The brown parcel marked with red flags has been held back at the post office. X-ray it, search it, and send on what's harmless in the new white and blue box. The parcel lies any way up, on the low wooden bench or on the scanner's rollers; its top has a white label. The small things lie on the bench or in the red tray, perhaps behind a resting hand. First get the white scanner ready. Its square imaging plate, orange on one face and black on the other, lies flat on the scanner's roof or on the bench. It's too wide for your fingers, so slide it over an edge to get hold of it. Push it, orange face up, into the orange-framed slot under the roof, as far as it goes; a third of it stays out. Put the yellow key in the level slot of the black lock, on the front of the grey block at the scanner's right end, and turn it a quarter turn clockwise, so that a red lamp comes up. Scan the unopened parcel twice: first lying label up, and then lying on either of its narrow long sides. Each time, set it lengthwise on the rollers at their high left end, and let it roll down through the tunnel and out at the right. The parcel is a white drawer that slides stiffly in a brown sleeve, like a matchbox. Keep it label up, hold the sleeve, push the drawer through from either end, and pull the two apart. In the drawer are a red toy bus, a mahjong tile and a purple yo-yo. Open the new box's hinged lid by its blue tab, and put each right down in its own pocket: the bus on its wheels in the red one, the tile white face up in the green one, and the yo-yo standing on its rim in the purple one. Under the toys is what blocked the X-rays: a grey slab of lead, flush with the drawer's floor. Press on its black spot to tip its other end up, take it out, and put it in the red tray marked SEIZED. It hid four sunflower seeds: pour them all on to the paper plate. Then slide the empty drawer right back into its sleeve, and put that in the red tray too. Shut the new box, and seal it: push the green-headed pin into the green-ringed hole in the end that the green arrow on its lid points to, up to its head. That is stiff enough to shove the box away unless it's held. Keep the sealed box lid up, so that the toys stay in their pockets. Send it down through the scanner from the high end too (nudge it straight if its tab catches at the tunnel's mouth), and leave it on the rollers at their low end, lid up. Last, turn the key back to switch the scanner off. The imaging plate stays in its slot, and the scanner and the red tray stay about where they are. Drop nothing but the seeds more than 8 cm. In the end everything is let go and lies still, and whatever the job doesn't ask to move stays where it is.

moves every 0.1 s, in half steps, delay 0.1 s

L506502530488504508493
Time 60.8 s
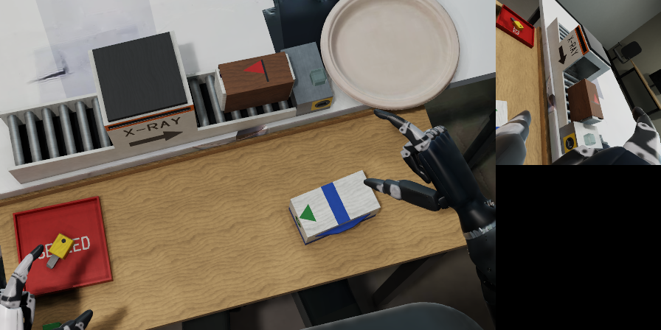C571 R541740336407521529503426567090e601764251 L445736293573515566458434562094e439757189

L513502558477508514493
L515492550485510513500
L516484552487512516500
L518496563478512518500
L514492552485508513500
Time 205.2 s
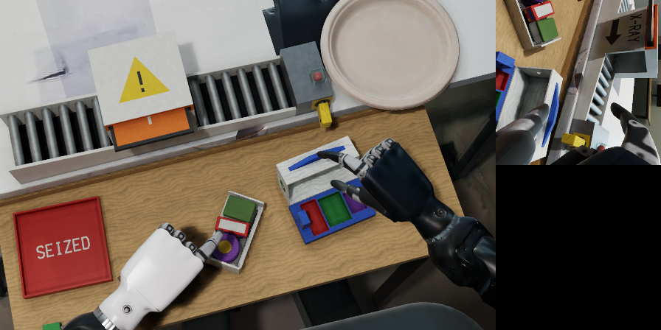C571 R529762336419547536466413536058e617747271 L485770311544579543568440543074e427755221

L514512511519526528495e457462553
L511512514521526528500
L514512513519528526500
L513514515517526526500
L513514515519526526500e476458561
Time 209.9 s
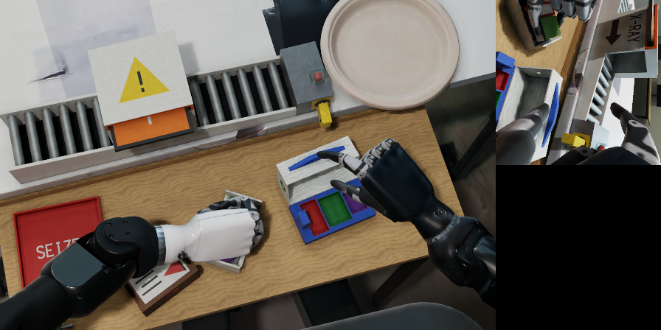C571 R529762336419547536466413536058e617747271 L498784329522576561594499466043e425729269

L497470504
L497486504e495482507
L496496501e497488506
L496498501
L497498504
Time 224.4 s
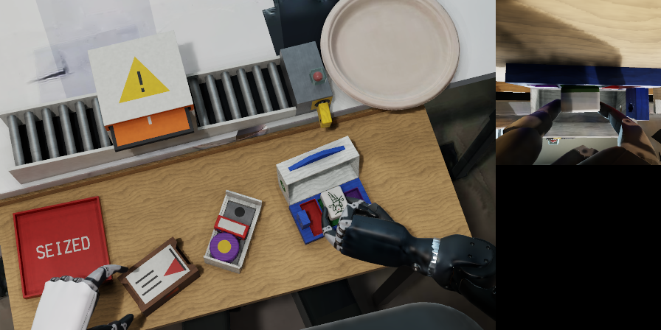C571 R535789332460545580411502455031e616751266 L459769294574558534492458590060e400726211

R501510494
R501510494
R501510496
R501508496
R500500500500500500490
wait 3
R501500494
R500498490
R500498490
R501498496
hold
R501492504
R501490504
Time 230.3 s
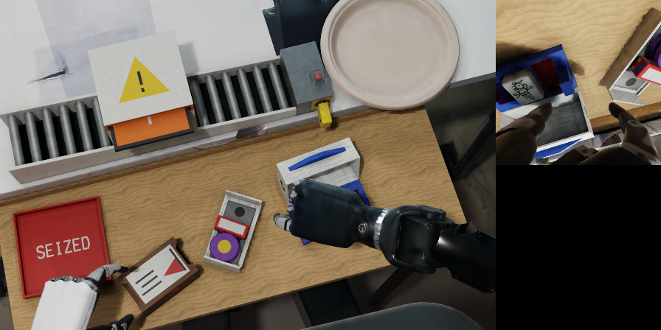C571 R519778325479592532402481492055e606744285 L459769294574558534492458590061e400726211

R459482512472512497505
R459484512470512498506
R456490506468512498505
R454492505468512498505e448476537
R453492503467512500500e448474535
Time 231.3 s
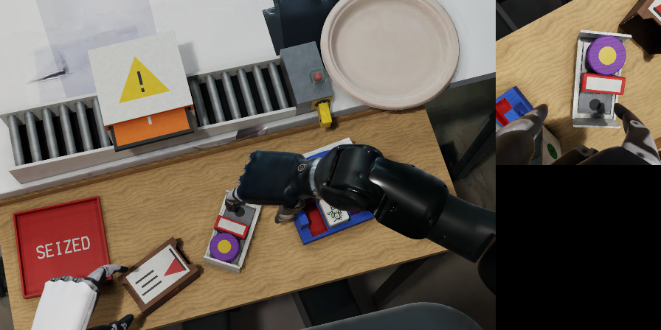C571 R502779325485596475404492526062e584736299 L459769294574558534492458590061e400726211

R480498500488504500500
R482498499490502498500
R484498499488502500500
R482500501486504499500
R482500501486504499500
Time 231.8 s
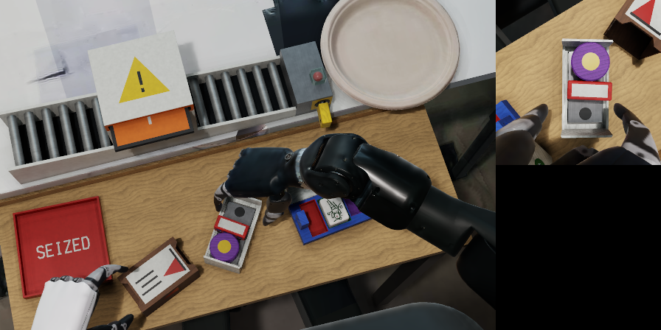C571 R499780325484592464405496531062e578736300 L459769294574558534492458590061e400726211

R482500499488504500500
R486496497494500499500
R492496498e494488509
R496494501e498488508
R499494506
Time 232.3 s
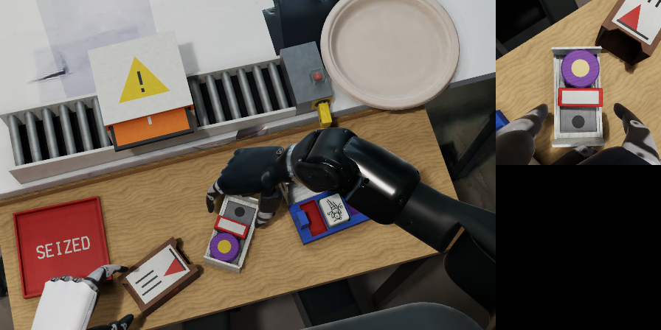C571 R496780324483589458405498533062e575735300 L459769294574558534492458590061e400726211

R501494506
R501496504
hold
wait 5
R499516494
R500530490
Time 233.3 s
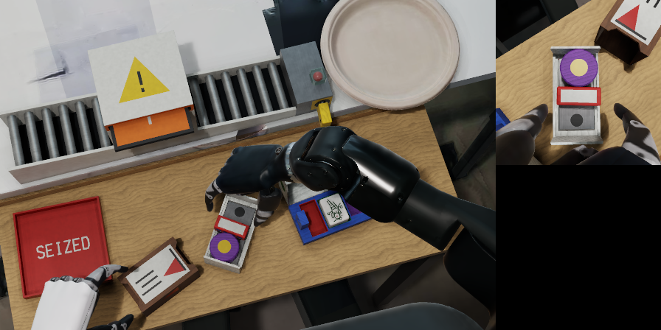C571 R496780325484590459405497532062e574734301 L459769294574558534492458590061e400726211

R497536485
R496536481
R493524482
R494512487
R498506491500500502460
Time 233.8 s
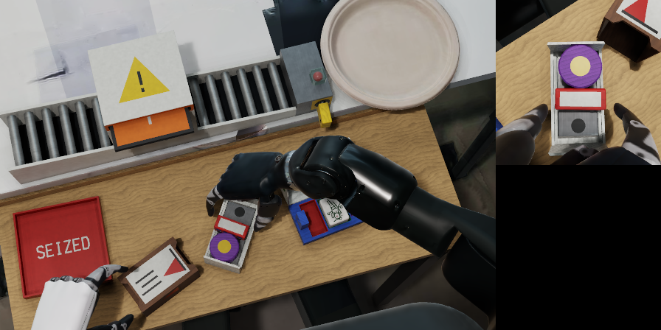C571 R496785324483590460406498533062e574736299 L459769294574558534492458590061e400726211

R497504493500500502460
R499504494500500502460
R497504493500500500460
R499504496500500500460
R499474496
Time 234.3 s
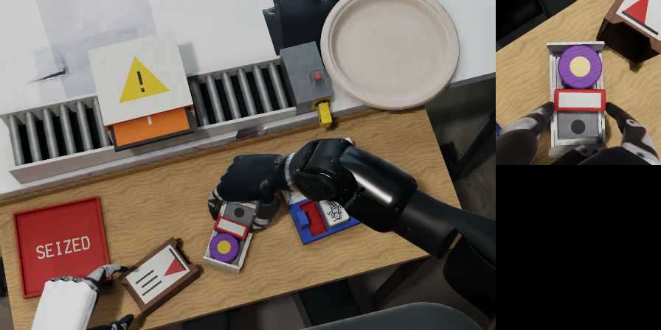C571 R496785324483590460406497534048e575737299 L459769294574558534492458590061e400726211

R501442496
R498450500
R500474510
R503492507
R503494505
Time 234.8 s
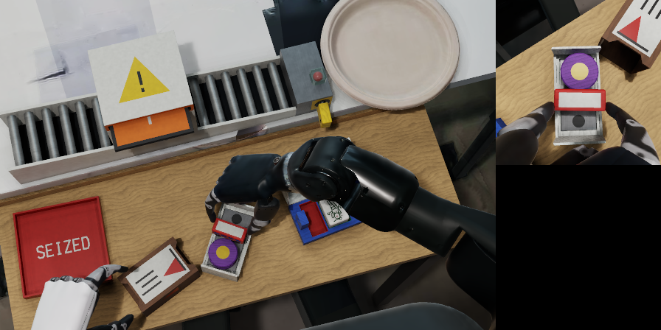C571 R495780321484590459405497532048e575736300 L459769294574558534492458590061e400726211

R503494505
R501494504
R500496502
hold
hold
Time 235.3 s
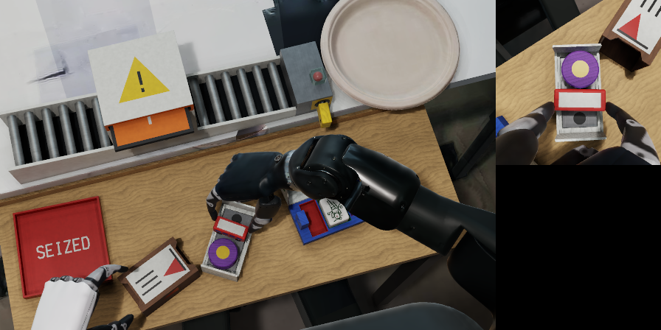C571 R496779322484590460406498533048e578736300 L459769294574558534492458590061e400726211

hold
R528488503498512500490
R554478506498524500490
R566482509500524500490
R578500505500526498490
R582502506500528498490
R577506505498526498490
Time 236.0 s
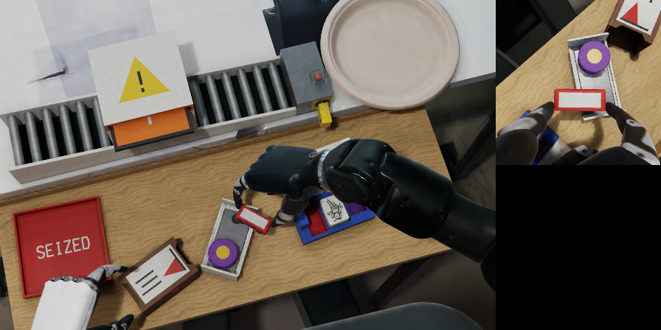C571 R508773324474590464414496552048e589738296 L459769294574558534492458590061e400726211

R578512505498530498490e555534456
R582514506498536498490e549542444
R574526498496538499490
R565534492494538497490
R550532493496538499490e466588410
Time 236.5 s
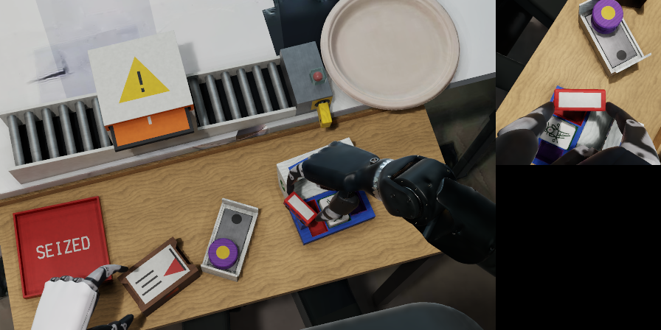C571 R527773330467591476434496575048e597746286 L459769294574558534492458590061e400726211

R524536482493536505490
R498546469489532506490
R492540480493534505490e413564422
R483526480493520505490e425544443
R470524474493504507490
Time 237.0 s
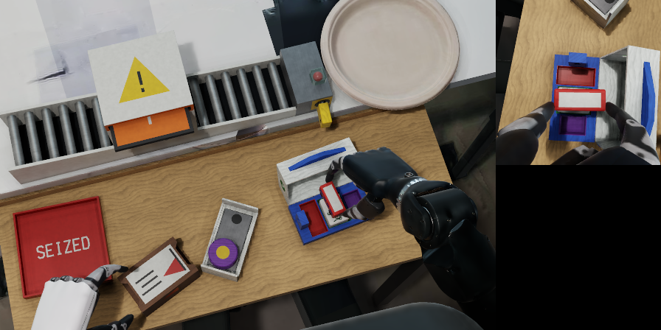C571 R533779330461591486460497591048e587760271 L459769294574558534492458590061e400726211

R477520483
R491520494500504502490
R494522497e455516469
R493522497500504500490e447516467
R479524484
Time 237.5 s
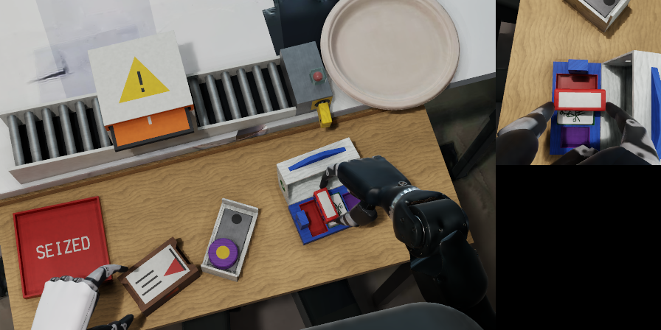C571 R532781331459590488463496593048e580763265 L459769294574558534492458590061e400726211

R479516484
R493510495e474506487
R496506497e478504490
R491506492
R493506493
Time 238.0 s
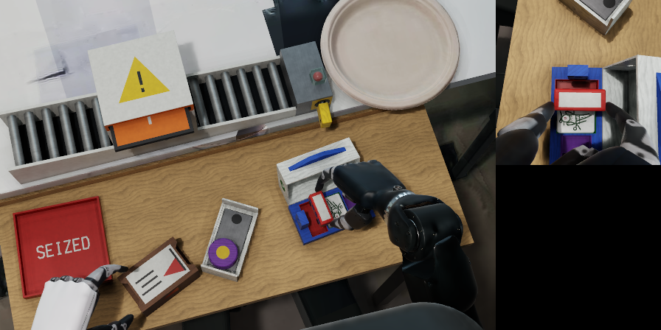C571 R529783329458590487463496593048e575764262 L459769294574558534492458590061e400726211

R497506493
R499504496
hold
hold
hold
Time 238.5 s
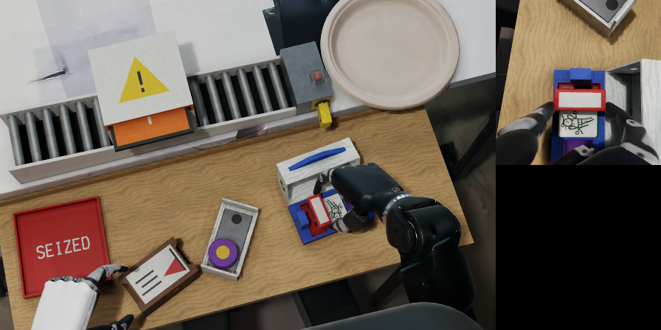C571 R529784328458590486462497593048e574765262 L459769294574558534492458590061e400726211

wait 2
R498506500
R494510497
R494512497
R493512497e472504484
R494514499e470504484
R489514496
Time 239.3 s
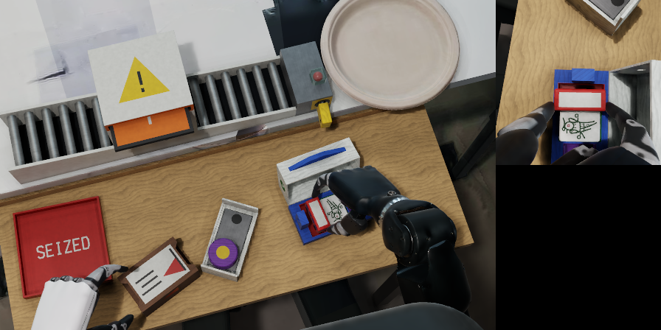C571 R529786328459590486462497592048e572765260 L459769294574558534492458590061e400726211

R492510498
R498510502
R500512502
R500510500
R500506500
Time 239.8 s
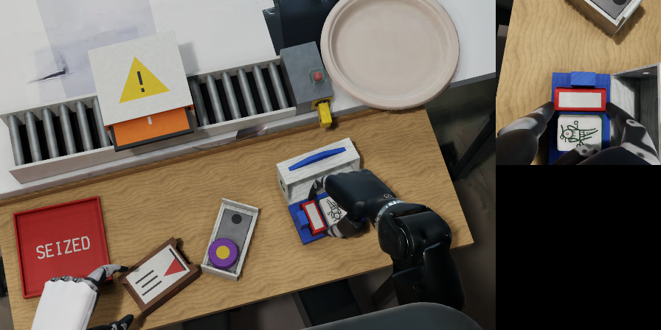C571 R528789328459590486462497592048e570766258 L459769294574558534492458590061e400726211

hold
hold
hold
hold
R498498500500502500519
R498498500500502500519
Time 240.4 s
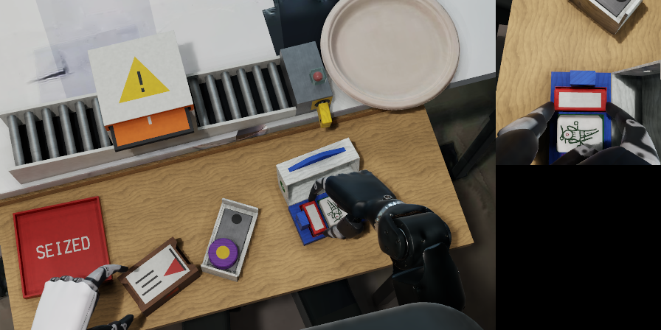C571 R528789327459590486462497592048e570766258 L459769294574558534492458590061e400726211

R498498500500500500516
R502500500500500500505
hold
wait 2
R504470501511506504500
R506438501523510507500
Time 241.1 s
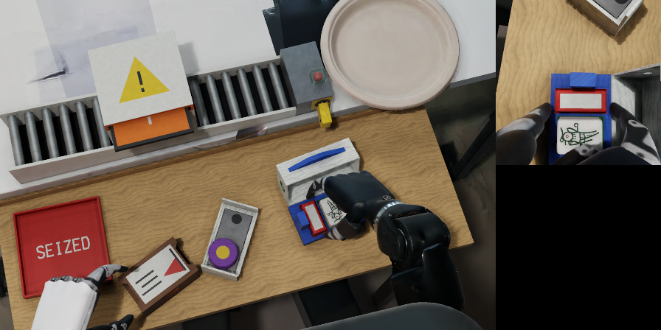C571 R527789327458590487462496593056e570766258 L459769294574558534492458590061e400726211

R494444491527500495500
R479464482527488485500
R466482475522478480500
R468488476521478476500
R468492477521478476500
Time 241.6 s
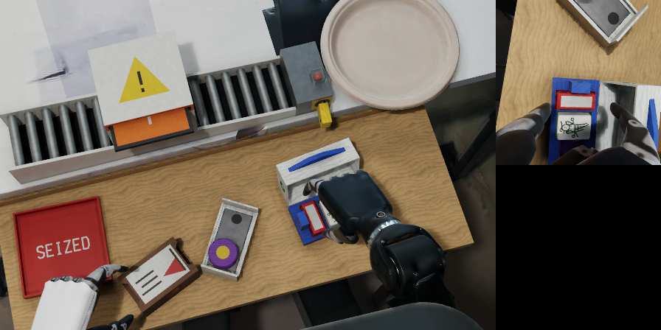C571 R525779325468594505455480587056e569767254 L459769294574558534492458590061e400726211

R463492479521478476500
R463496479521478476500
R457494479521478478500
R455496479519478475500
R453498479519478475500
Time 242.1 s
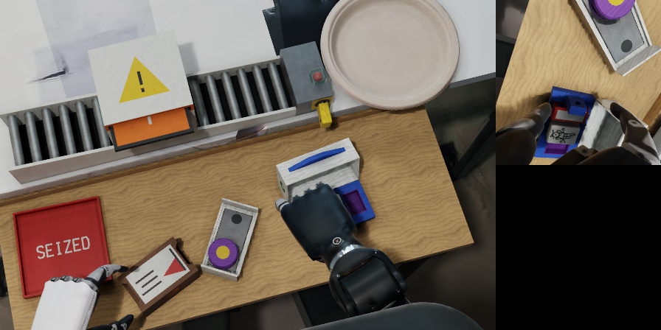C571 R516778319490598520434479572056e567767252 L459769294574558534492458590062e400726211

R449498480521478476500
R448500482521478476500
R445500481519476475500
R442500483519476475500
R440500482521478478500
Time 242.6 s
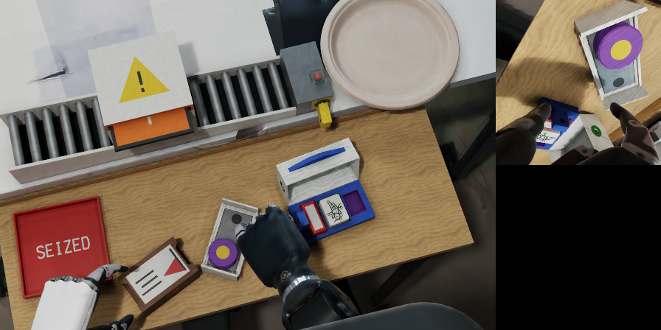C571 R506780314506594534419485557056e563767252 L459769294574558534492458590062e400726211

R444502483518480479500
R460502488513484486500
R467500492512486488500e491494517
R473500493513488486500
R477500493511490488500
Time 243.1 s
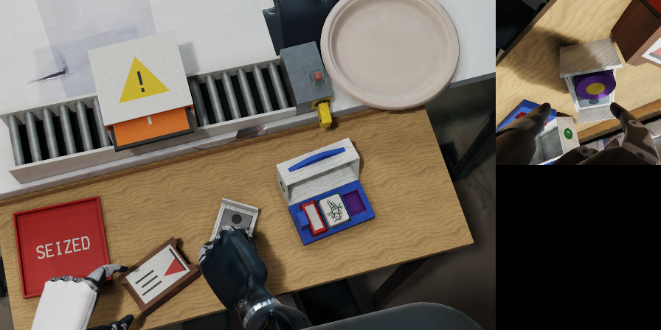C571 R494781309514586548409492541056e559765254 L459769294574558534492458590062e400726211

R482500497508492489500
R483498495507494493500
R485498495508492491500
R485500493508490489500
R485500491511490488500
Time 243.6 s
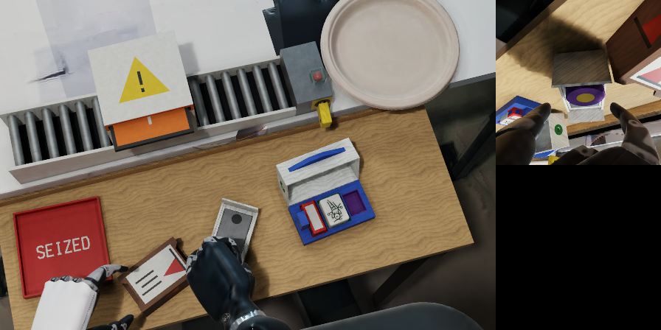C571 R492782308518583553407497536056e558765255 L459769294574558534492458590062e400726211

R489500494508492489500
R493498497505494495500e499496514
R496496501e501496515
R499496504
R503500505
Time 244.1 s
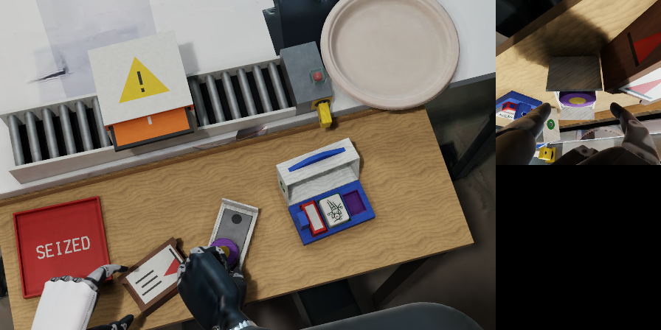C571 R489782307519579558405499531057e557764256 L459769294574558534492458590062e400726211

hold
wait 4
R505508507
R508516514
R509516516
R510514512
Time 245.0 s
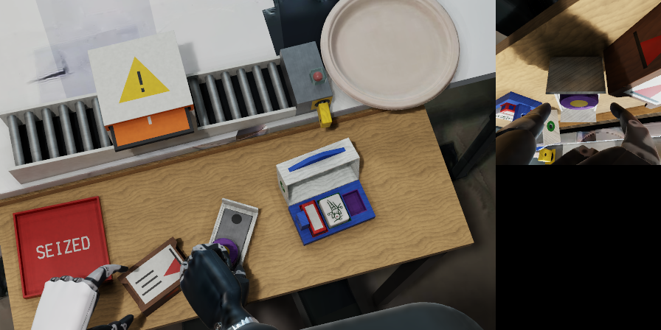C571 R490784308519579558405500531057e558764257 L459769294574558534492458590062e400726211

R506510511
R506512511
R504512511
R504512511
R502508509
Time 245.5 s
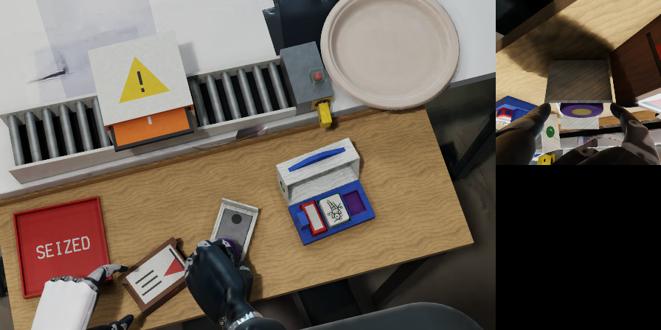C571 R492787310519579559405500531057e560764258 L459769294574558534492458590062e400726211

R501502506
hold
hold
hold
hold
hold
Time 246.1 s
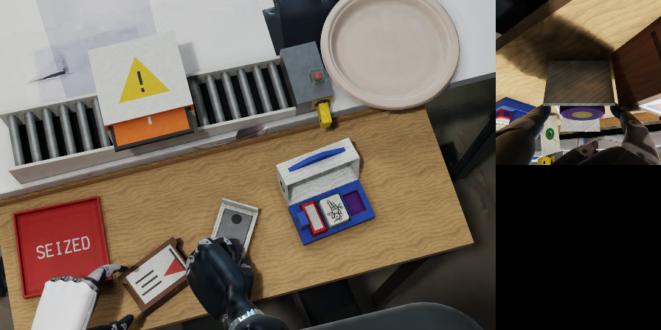C571 R492787311519579559405500531057e561764258 L459769294574558534492458590062e400726211

hold
hold
R498500500500500500460
R498500500500500500460
R500500500500500500464
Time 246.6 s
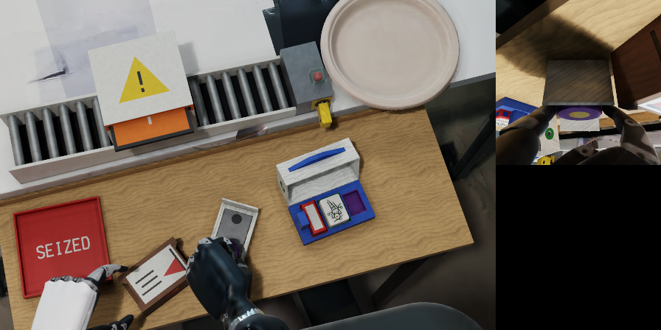C571 R492787311519579559405500531042e561764258 L459769294574558534492458590062e400726211

R498498500500500500463
R498500500500500500463
R500470500
R500440500
R498448502
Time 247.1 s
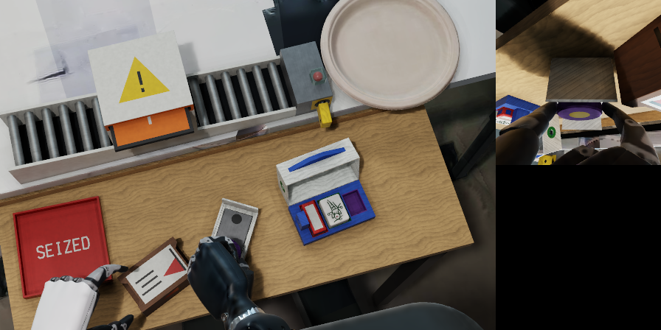C571 R493783311521579558405502532042e560764259 L459769294574558534492458590062e400726211

R494474501
R496496497
hold
hold
hold
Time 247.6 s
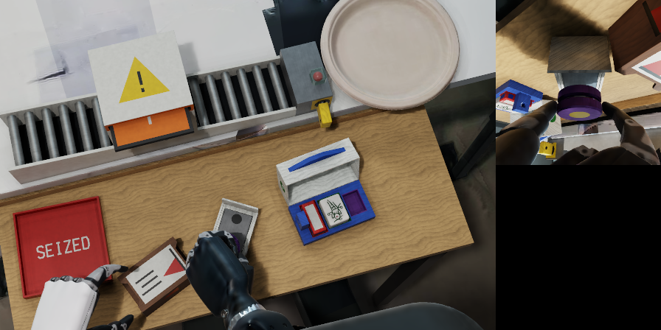C571 R492780312519579559405500531042e560763260 L459769294574558534492458590062e400726211

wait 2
R517494507490506510490
R532486514479510522490
R544482523479514526490
R552488524479514524490
R553492522477514524490
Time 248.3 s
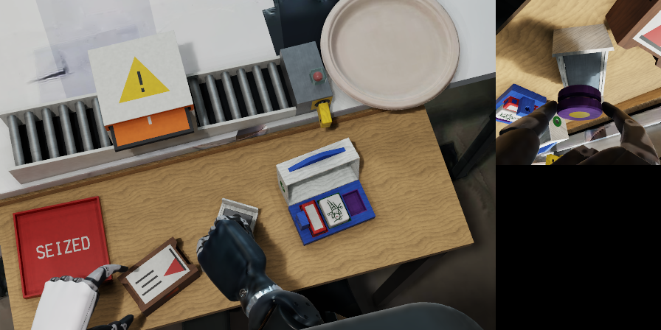C571 R496777314509588546407490537042e562764261 L459769294574558534492458590062e400726211

R555492523477514524490
R553494522477516524490
R553496522477516524490
R553500520477516526490
R555500521477516524490
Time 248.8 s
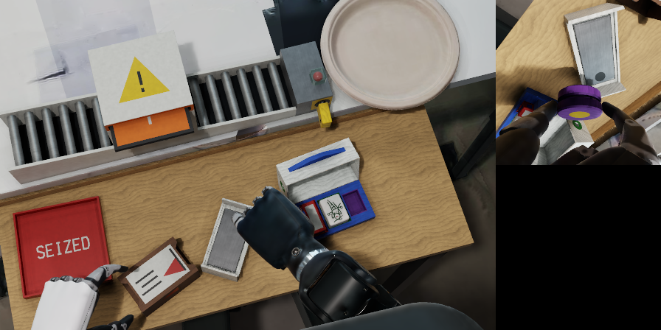C571 R507774319489597524417478551042e570764262 L459769294574558534492458590062e400726211

R555502523477514524490e550500506
R553502522479514524490e549498508
R556504527479516524490
R556508525477516524490
R555510523477516522490
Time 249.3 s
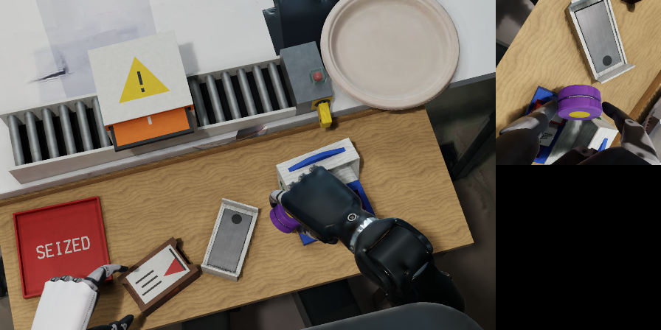C571 R517772324467594505429471564042e579764263 L459769294574558534492458590062e400726211

R555512523475516522490
R553512522475516524490e547494501
R554514525477516524490e547494499
R560518526477516522490
R561520524475518522490
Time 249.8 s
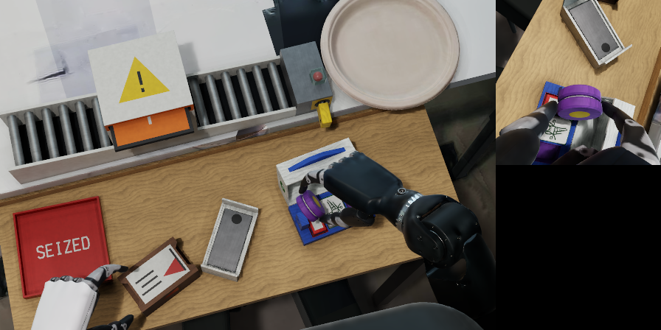C571 R527773329445583491444472578042e587763264 L459769294574558534492458590062e400726211

R553520520475516524490
R551520520475514524490
R551522520477514522490
R545522519480514519490
R536518513483510513490
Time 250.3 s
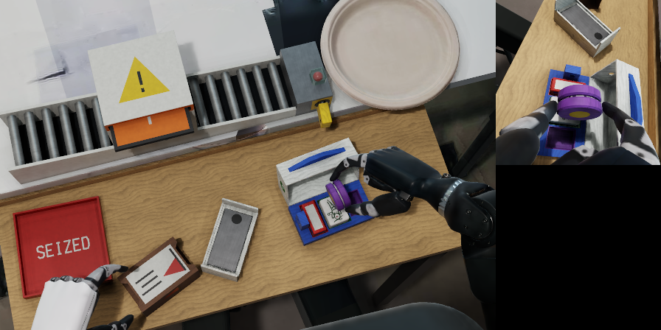C571 R536776333429568482457477587042e591763263 L459769294574558534492458590062e400726211

R529516510488508510490e520496500
R525514509492506509490
R521512506495504503490
R514516501
R511516498
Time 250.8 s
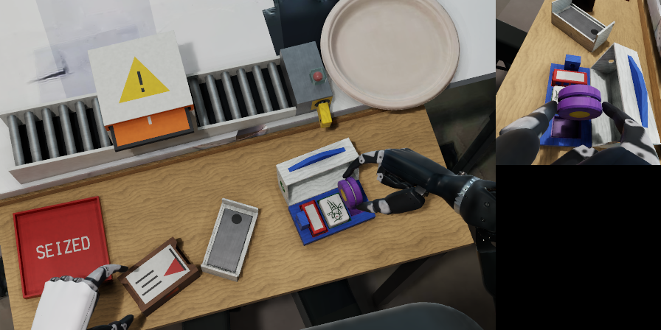C571 R540779334423561480461482590042e593762263 L459769294574558534492458590062e400726211

R511518498
R509518496
R509518496
R507514497
R506510499
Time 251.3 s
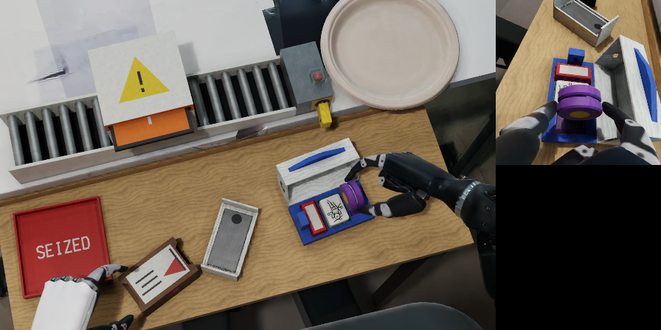C571 R541782334423561480462482591042e594762262 L459769294574558534492458590062e400726211

R506506499
R506504499
R506504499
R506504501
R504504501
hold
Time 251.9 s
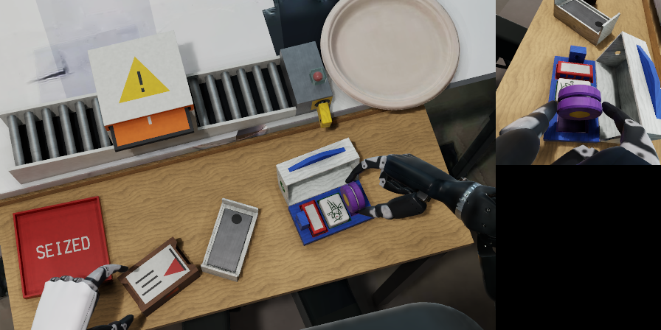C571 R542782334423560480462482591042e594762262 L459769294574558534492458590062e400726211

hold
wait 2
R504504501
R506506499
R508508500
R508508500
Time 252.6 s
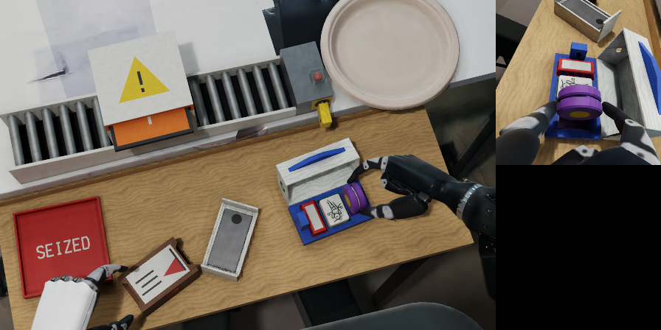C571 R543784333423561480462482591042e594762262 L459769294574558534492458590062e400726211

R506512499
R502514500
R500510500
R498510500
R498512500
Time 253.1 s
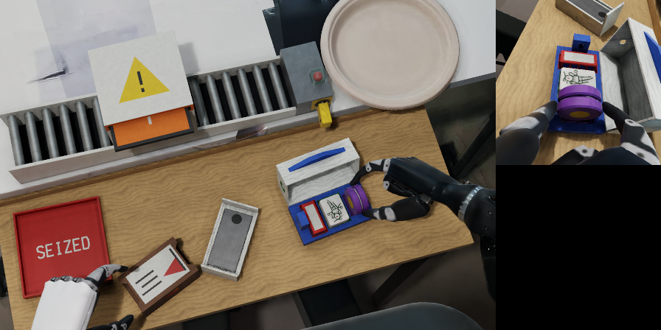C571 R544786334423561481463482591042e595762261 L459769294574558534492458590062e400726211

R498510500e511498498
R498504500e513498498
hold
R504500501
hold
